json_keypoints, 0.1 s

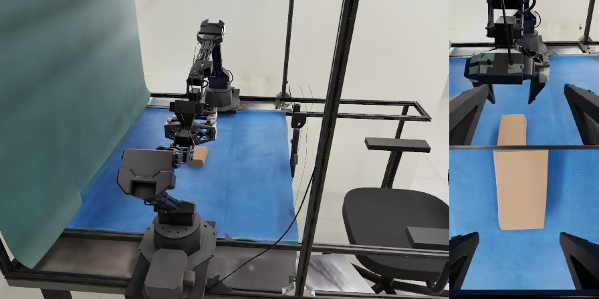R 27 -11 116, 1 0 -100, 100 0 1, 72. L -4 168 264, -1 -100 0, -100 1 0, 72. Camera -200 1171 775, 9 -85 -52, -99 -10 0
{"right": {"points": [26.5, -10.9, 236.4, -18.7, -10.4, 116.1, 73.3, -10.8, 116.8]}, "left": {"points": [-3.1, 288.0, 264.2, -49.6, 168.2, 264.2, 42.0, 167.7, 264.2]}}

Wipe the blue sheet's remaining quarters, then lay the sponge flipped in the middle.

{"done": true}
